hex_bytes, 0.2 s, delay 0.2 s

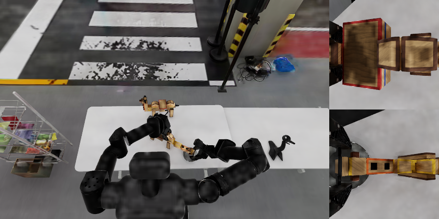R 240 1326 441, -44 86 25, 49 -1 87, 63. L 49 1276 550, 23 96 -12, 49 -1 87, 31. Camera 1429, 1 85 53, 100 -2 0

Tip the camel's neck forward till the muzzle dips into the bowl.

7DB7F984F800800800618800800800800800800D51
